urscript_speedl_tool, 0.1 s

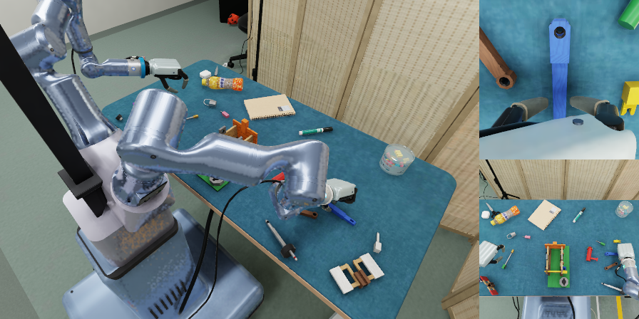R 301 760 496, 9 99 -9, 69 0 72, 26, tips -6 72 133, -4 121 140, -12 86 85, -30 85 81, -49 91 78. L -232 595 919, 35 93 -11, 85 -27 46, 18, tips -8 73 133, -6 117 140, 5 86 86, 23 87 81, 41 93 79. Camera 780, 0 73 68, 100 0 0

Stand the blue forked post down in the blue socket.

speedl(in_tool([0.005, 0.002, 0.024, 0.00, 0.00, 0.00]), a=5) # right
rq_move(175) # right
set_thumb([0.000, 0.000, 0.000]) # right
set_index([0.000, 0.000, 0.000]) # right
set_middle([0.000, 0.000, 0.000]) # right
set_ring([0.000, 0.000, 0.000]) # right
set_little([0.000, 0.000, 0.000]) # right
speedl(in_tool([0.000, 0.000, 0.000, 0.00, 0.00, 0.00]), a=5) # left
rq_move(197) # left
set_thumb([0.000, 0.000, 0.000]) # left
set_index([0.000, 0.000, 0.000]) # left
set_middle([0.000, 0.000, 0.000]) # left
set_ring([0.000, 0.000, 0.000]) # left
set_little([0.000, 0.000, 0.000]) # left
